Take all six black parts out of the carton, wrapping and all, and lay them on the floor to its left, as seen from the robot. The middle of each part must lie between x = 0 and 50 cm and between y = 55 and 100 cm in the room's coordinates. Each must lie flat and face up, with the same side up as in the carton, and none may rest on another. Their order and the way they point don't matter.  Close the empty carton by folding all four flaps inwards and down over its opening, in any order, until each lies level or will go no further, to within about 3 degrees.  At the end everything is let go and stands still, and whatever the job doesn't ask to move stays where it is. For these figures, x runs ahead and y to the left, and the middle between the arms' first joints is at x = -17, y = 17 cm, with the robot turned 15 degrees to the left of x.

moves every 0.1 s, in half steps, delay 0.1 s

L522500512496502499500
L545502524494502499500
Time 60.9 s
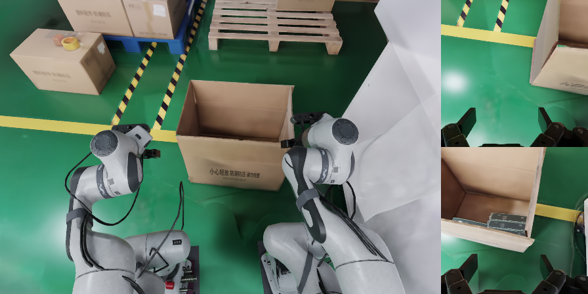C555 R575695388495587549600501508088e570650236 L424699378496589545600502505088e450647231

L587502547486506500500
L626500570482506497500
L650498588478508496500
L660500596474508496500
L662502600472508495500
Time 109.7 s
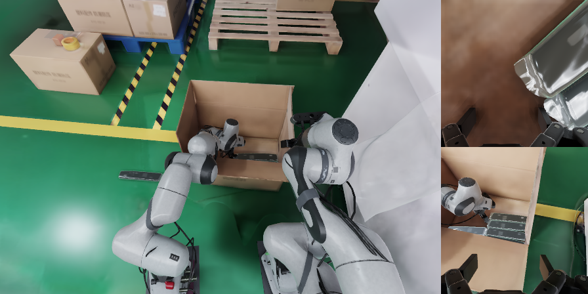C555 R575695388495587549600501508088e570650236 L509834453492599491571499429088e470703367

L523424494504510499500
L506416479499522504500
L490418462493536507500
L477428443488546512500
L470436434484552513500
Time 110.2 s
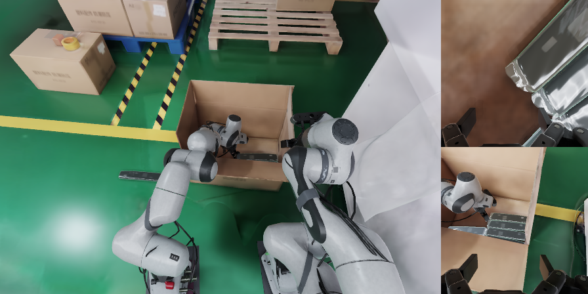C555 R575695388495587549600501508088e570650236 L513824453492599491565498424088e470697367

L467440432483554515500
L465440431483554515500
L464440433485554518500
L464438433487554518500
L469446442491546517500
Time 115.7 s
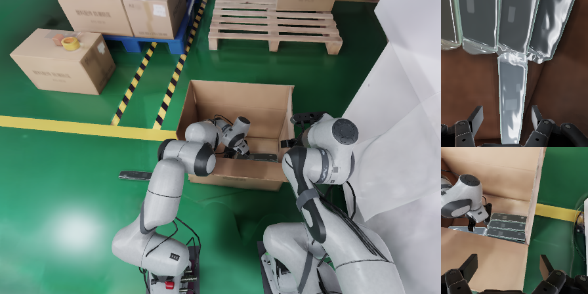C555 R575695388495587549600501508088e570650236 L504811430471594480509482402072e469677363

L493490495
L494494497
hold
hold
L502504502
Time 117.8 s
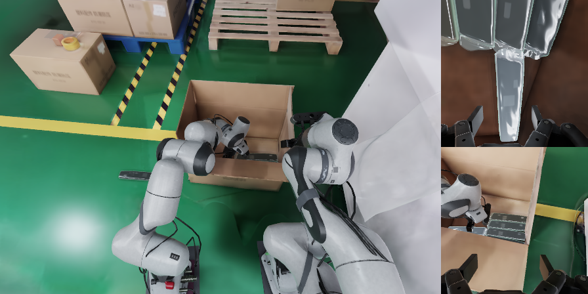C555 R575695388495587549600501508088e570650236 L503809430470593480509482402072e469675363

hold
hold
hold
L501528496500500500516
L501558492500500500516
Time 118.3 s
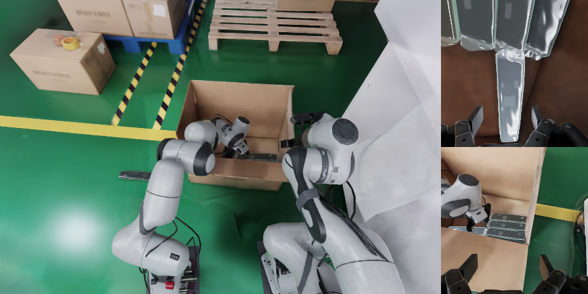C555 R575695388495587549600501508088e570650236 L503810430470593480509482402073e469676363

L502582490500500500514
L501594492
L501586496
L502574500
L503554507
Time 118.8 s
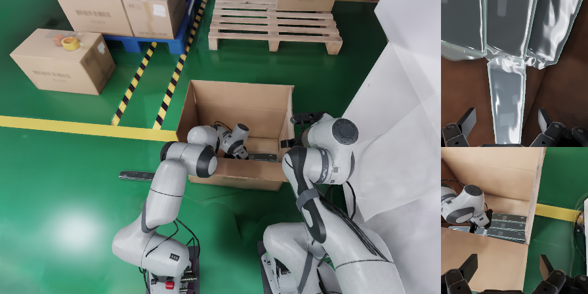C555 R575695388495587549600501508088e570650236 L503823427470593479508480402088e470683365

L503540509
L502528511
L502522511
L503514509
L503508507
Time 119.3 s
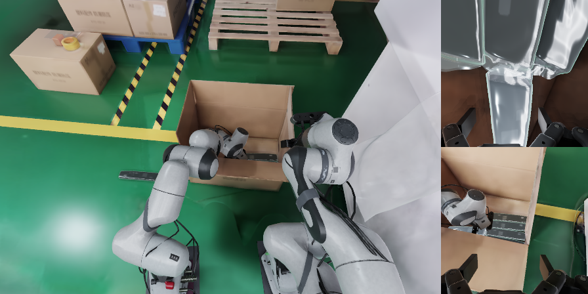C555 R575695388495587549600501508088e570650236 L503830427470593479508480402088e471689366

L501504506
L501502506
L501502504
L499502504
hold
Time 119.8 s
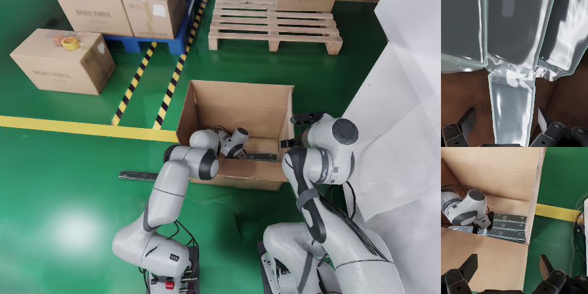C555 R575695388495587549600501508088e570650236 L503830427470593479508481402088e471690366

hold
hold
hold
hold
hold
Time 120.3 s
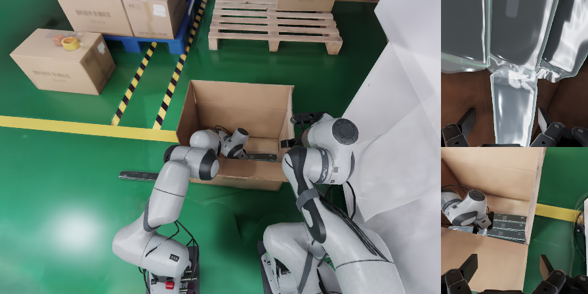C555 R575695388495587549600501508088e570650236 L503831428470593480509482402088e471690366

L500498498500500500460
L500498498500500500460
L500498498500500500460
L500498498500500500460
L500498498500500500460
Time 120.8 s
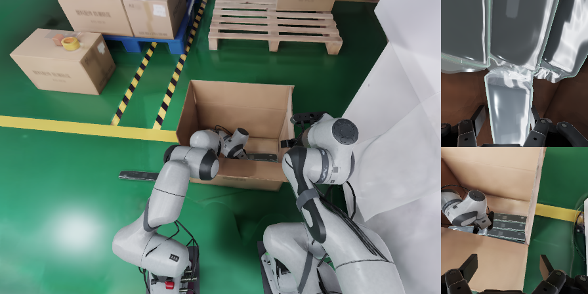C555 R575695388495587549600501508088e570650236 L503831428470593480509482402061e472690366

L498498498500500500460
L499498496500500500460
L499496496500500500460
L499482496500500500460
L498468498
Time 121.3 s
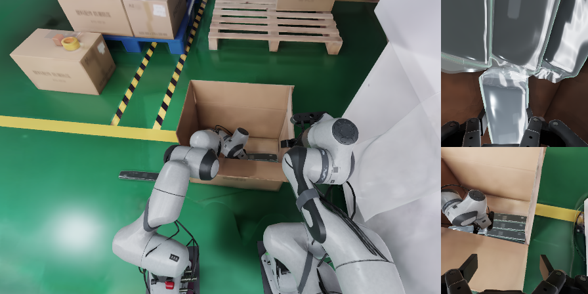C555 R575695388495587549600501508088e570650236 L503831428470593480509482402053e472689365

L504436503
L507404507498502500490
L523372518498506500490
L537350524496512501490
L546340528494516501490
L551338533492518501490
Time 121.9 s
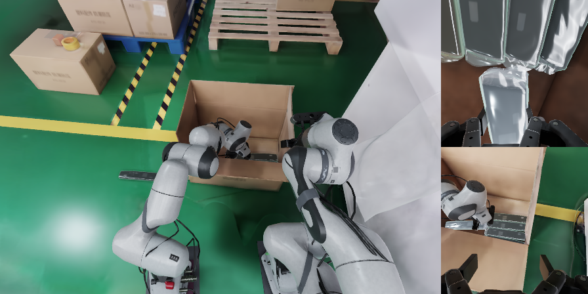C555 R575695388495587549600501508088e570650236 L507816434470594484506485401053e472683364

L551342533492516501490
L549346533492516501490
L545346524490514498490
L542344517490514498490
L533350508488512498490
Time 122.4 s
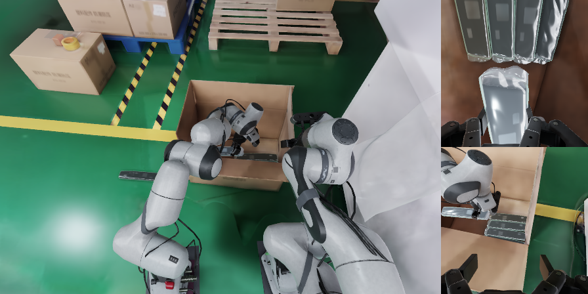C555 R575695388495587549600501508088e570650236 L517788442467594488497487401053e475676360

L526358500488510498490
L520382491488508496490
L514406486488506496490
L507434483488504496490
L503452480488504496490
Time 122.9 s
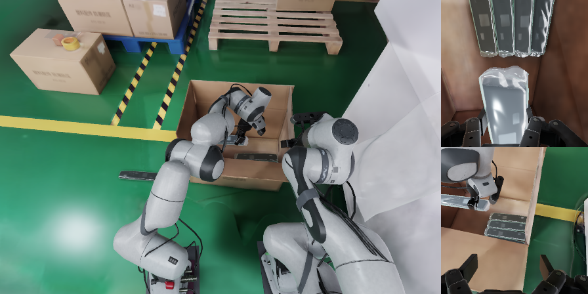C555 R575695388495587549600501508088e570650236 L521767445466593490493487401053e477672358

L503468480488502496490
L501476480487502496490
L501480480487502496490
L503482480488502496490
L503482482488502496490
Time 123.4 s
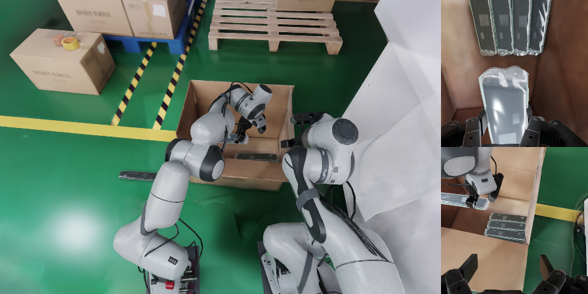C555 R575695388495587549600501508088e570650236 L521764445466593490492486401053e477671357

L503484482488502496490
L502484486490502496490
L501490492494502497490
L501496496
hold
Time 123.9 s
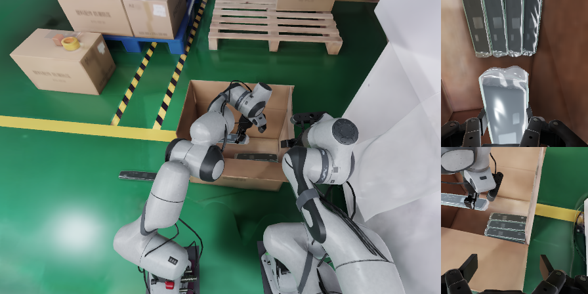C555 R575695388495587549600501508088e570650236 L521762443467593486491482402053e477671357

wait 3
L498470498
L501440494
L501376484500502500490
L500324476
L497286467502504500490
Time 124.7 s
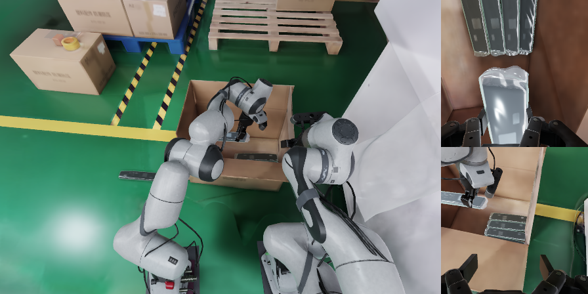C555 R575695388495587549600501508088e570650236 L522753442467593485491481402053e477668356

L494272464
L486276463504506501490
L478286464
L436316471
L396342479
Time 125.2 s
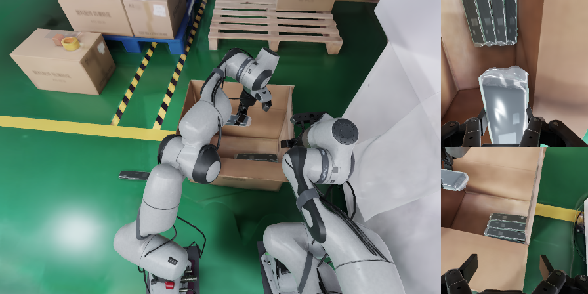C555 R575695388495587549600501508088e570650236 L518711435467594486488481402053e474655348

L345398494
L303442502
L279482502
L270506502
L273516499
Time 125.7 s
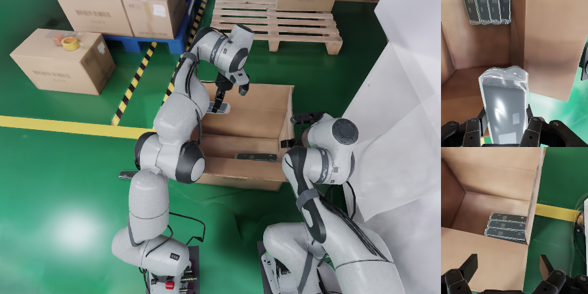C555 R575695388495587549600501508088e570650236 L489691435468594486488481403053e461642341

L276516495
L280514494
L284512496506504501490
L285510499506504501490
L287510503506504501490
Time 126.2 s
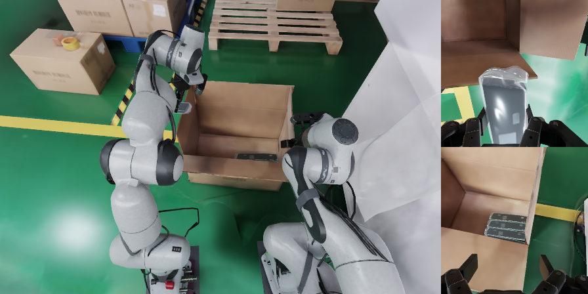C555 R575695388495587549600501508088e570650236 L446692436468593484489479403053e447632332

L288508507506504501490
L287508511506504501490
L289522516508504503490
L290536520508504503490
L311580529505504505490
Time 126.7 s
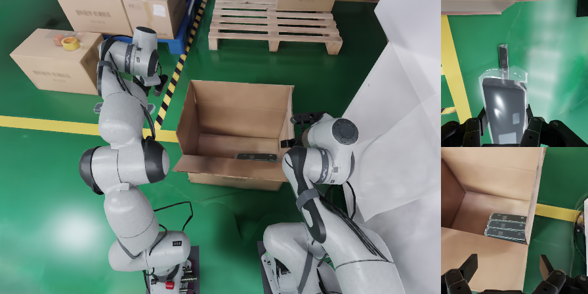C555 R575695388495587549600501508088e570650236 L405693436469594484488480403053e438631329

L327620538505504505490
L369668545503504505490
L401698548503504505490
L431714549503504505490
L443716547503504507490
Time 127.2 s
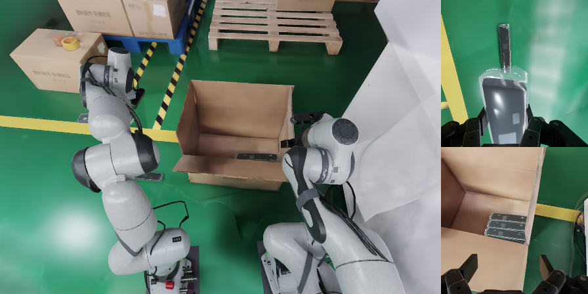C555 R575695388495587549600501508088e570650236 L378718439470594485488481403053e430636336

L448714546505502507490
L446710546505502509490
L444710543507500509490
L444712541506500511490
L451714540506500511490
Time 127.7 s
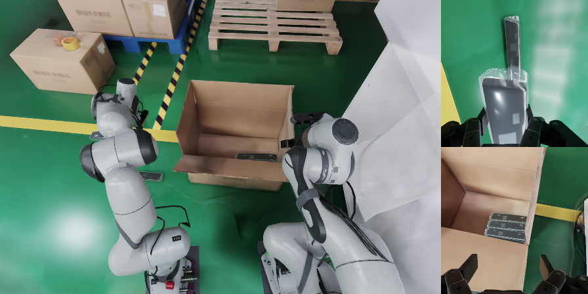C555 R575695388495587549600501508088e570650236 L371759444471595485486480403053e424650349

L457716541504500511490
L467716541505502509490
L473718540507502509490
L478702537507502509490
L483686532506502511490
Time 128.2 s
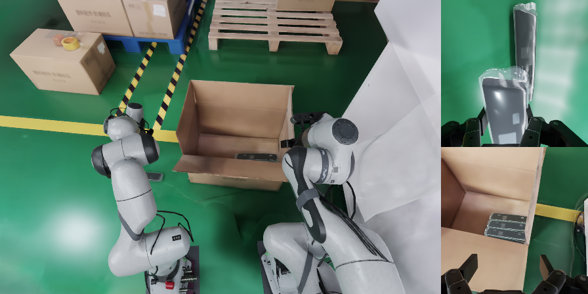C555 R575695388495587549600501508088e570650236 L368799446472595484487480403053e419670361

L483656532506502511490
L485634532508502512490
L485606532508502512490
L485586530508502512490
L483564528506502511490
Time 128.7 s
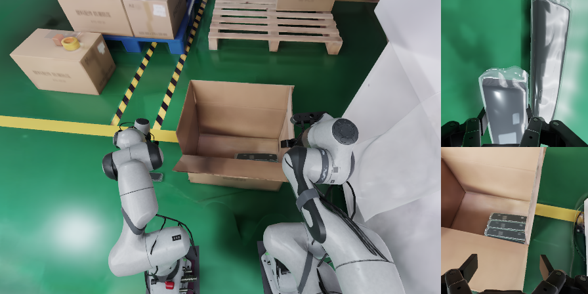C555 R575695388495587549600501508088e570650236 L369827446472595484487480403053e417691367

L483550528506504511490
L484536526506504511490
L486528524506504511490
L487518520507504509490
L489514518505504509490
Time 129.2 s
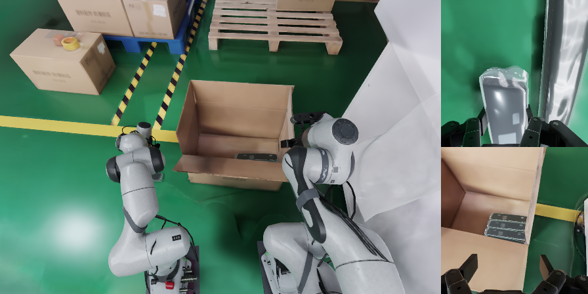C555 R575695388495587549600501508088e570650236 L368834447471594484488480403053e417698368

L489512516505504509490
L489510516505504509490
L489510514505504509490
L490510512505504509490
L492508513505502507490
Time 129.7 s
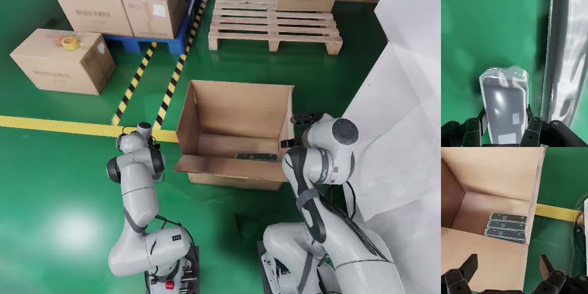C555 R575695388495587549600501508088e570650236 L368834448470594485487481403052e417700368

L494506509503502507490
L497502506
L499498504
hold
hold
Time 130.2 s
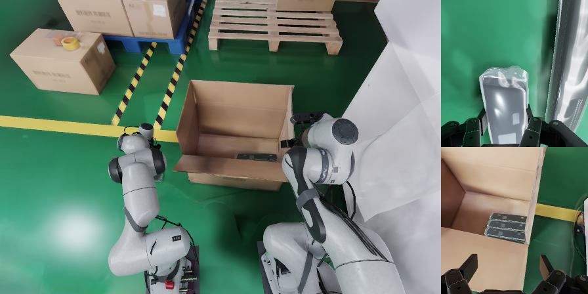C555 R575695388495587549600501508088e570650236 L367836450467593487487482403052e418701368

hold
hold
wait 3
L502498498500498498517
L502496498500500498517
L500482498500500498517
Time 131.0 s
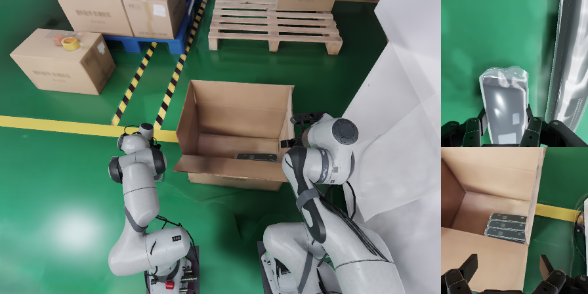C555 R575695388495587549600501508088e570650236 L367835450466593487487482403053e418701368

L502468498500500498517
L503428496498500498510
L503394494
L506336487496498497500
L510290477494498497500
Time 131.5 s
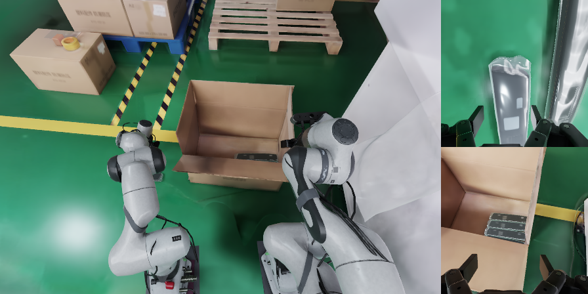C555 R575695388495587549600501508088e570650236 L365828453466593490487485402070e418695368

L524260467492490497500
L539248458491484494500
L563250452491472492500
L580260448493460491500
L598272447496446489500
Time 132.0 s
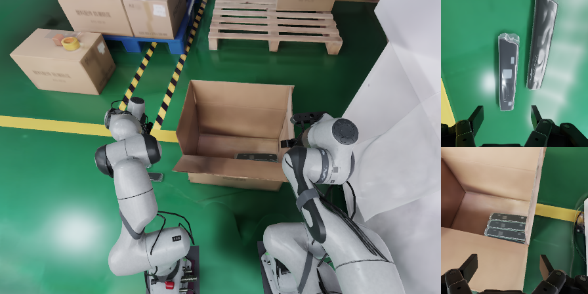C555 R575695388495587549600501508088e570650236 L365785455465593487497485401070e421670362

L608282449498436489500
L615288452500428490500
L614290460502424490500
L615292468501422492500
L614292474501420492500
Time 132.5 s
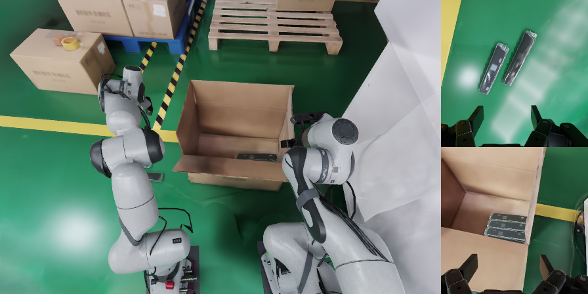C555 R575695388495587549600501508088e570650236 L382743449474594476538487408070e428652353

L633306480501414492500
L650320486503410492500
L683354494503404494500
L707382498503400496500
L727428503501400496500
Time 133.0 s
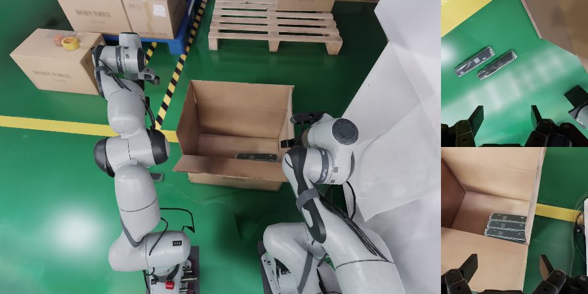C555 R575695388495587549600501508088e570650236 L406707446491595470583490445070e434649351

L738464507500402498500
L740490506498404498500
L743500500498404498500
L742502496498404498500
L740502493500404498500
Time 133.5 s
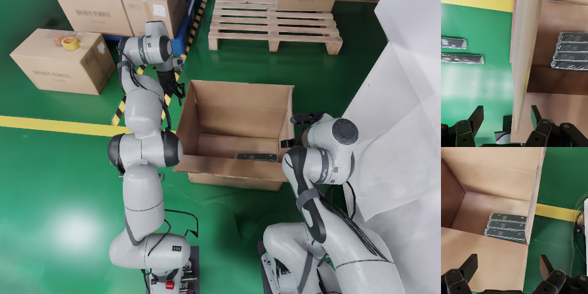C555 R575695388495587549600501508088e570650236 L449700449507596472600494505070e444648351

L735522488501402496500
L729542487501402496500
L705588485499406496500
L683626484497412495500
L644668485497422493500
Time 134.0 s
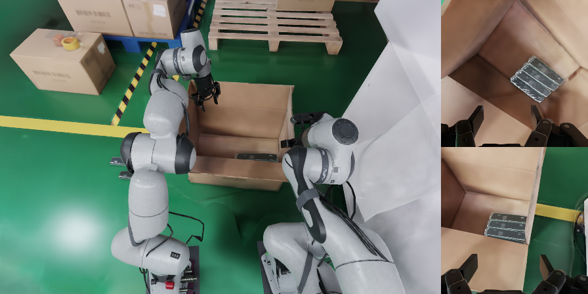C555 R575695388495587549600501508088e570650236 L491709452518597483578496562070e455645346

L614692486497432493500
L587706488497438493500
L574710494497444493500
L571714502497446493500
L574714508499448494500
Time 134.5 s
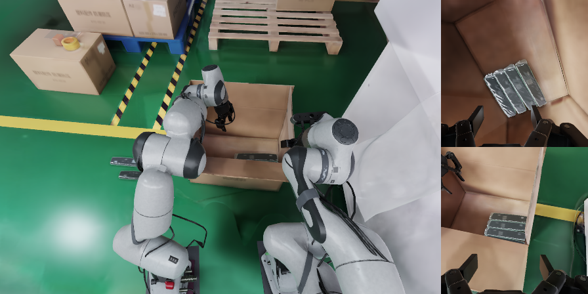C555 R575695388495587549600501508088e570650236 L510747452523597491547497588070e463648347

L568716515499456496500
L563718523499462496500
L550700531501474494500
L538682539501482494500
L531646544501490492500
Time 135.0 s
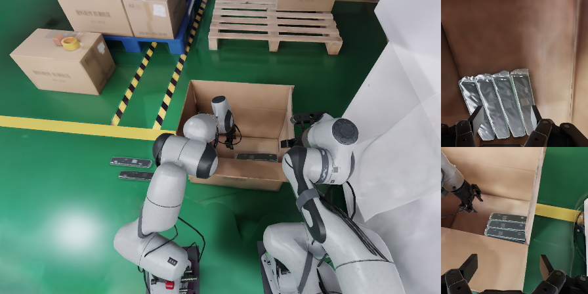C555 R575695388495587549600501508088e570650236 L518788452523597495525499597070e471663356

L527618545501494492500
L528584541502496490500
L526562537502496490500
L525538533502496490500
L522524526502496490500
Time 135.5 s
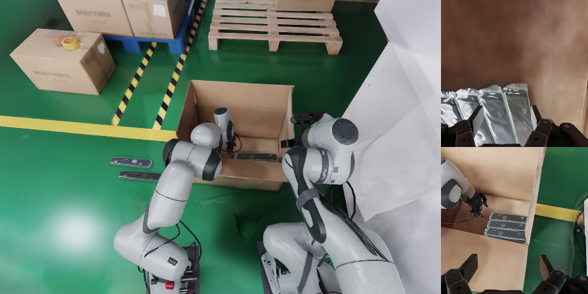C555 R575695388495587549600501508088e570650236 L519808456522597496523499597070e474680362

L521512520502496490500
L520506515502496490500
L518502511502496490500
L518500511500496490500
L519500509500496490500
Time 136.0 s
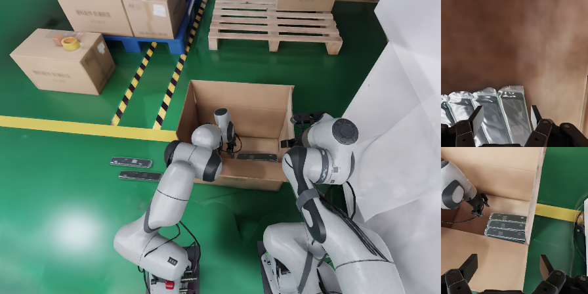C555 R575695388495587549600501508088e570650236 L520811458522597497523498597070e474683363

L517500509500496490500
L513502506499498492500
L507502505
L506502503
hold
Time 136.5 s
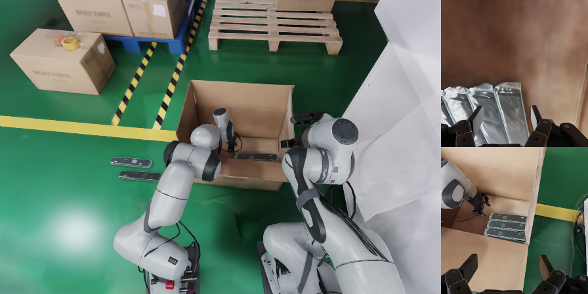C555 R575695388495587549600501508088e570650236 L522811459526596497520498598070e473685364

hold
hold
hold
hold
hold
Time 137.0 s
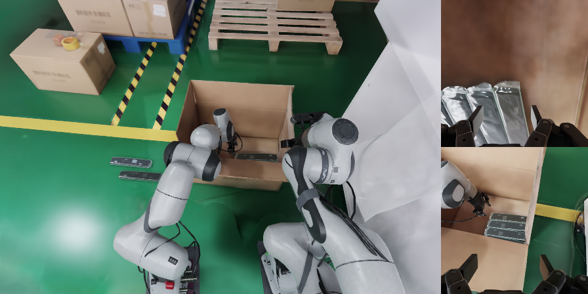C555 R575695388495587549600501508088e570650236 L522811459527596497521497598070e473685364

L499536496
L497572493500502502500
L501602496
L504620501
L509604506
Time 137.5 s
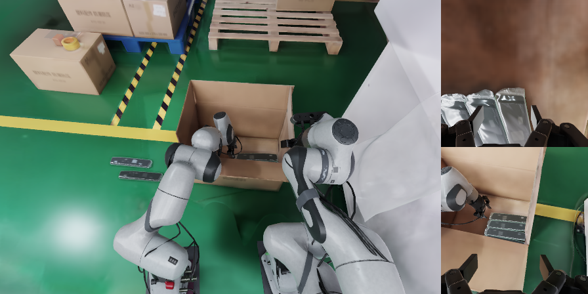C555 R575695388495587549600501508088e570650236 L521819457526596495522499597070e474690365

L514580511
L524546514
L532520515
L536504516
L537500512
